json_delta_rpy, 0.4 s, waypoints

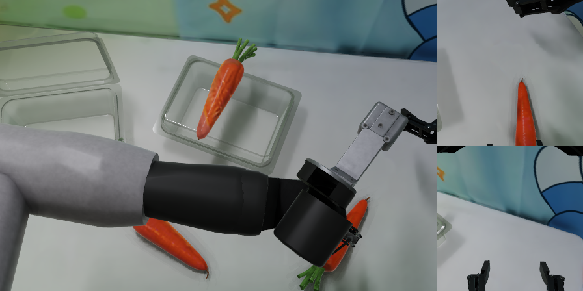R 465 -313 144, 77 24 -59, 27 -96 -4, 70. L 297 -149 111, 20 -25 -95, -61 -79 8, 61. Camera 107 10 836, 39 1 -92, 1 -100 0

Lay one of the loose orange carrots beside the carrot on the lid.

{"left": {"position": {"x": -25.3, "y": -18.4, "z": -15.9}, "rotation": {"roll": -1.0, "pitch": 0.4, "yaw": 0.0}}}
